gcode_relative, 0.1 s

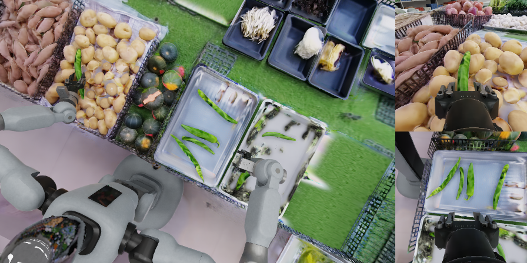R 424 -401 184, 2 30 -95, 99 10 5, 51. L 464 539 35, 69 43 -59, 51 -86 -4, 52. Camera 392 -215 1354, 6 2 -100, 44 -90 0

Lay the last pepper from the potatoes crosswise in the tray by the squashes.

T1 G91 G1 X0.0 Y0.0 Z0.0 A0.0 B0.0 C0.0 S51.5
T2 G91 G1 X-0.6 Y0.2 Z0.5 A0.0 B0.0 C0.0 S47.9
